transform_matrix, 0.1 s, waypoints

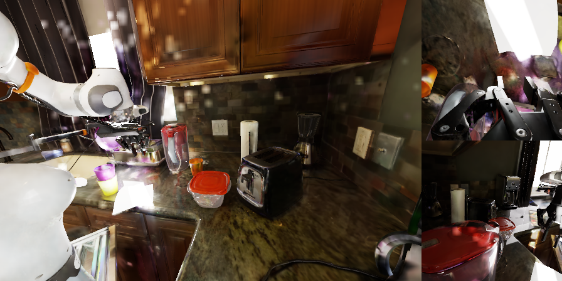R 260 283 201, 14 23 -96, -88 48 -1, 34. Camera 222 -421 426, 48 83 -29, 85 -52 -7
matrix: -0.456 -0.880 0.135 0.260 -0.848 0.475 0.234 0.283 -0.270 -0.008 -0.963 0.201; gripper: 0.034

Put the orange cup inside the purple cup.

matrix: -0.572 -0.802 0.173 0.337 -0.759 0.598 0.257 0.236 -0.310 0.016 -0.951 0.181
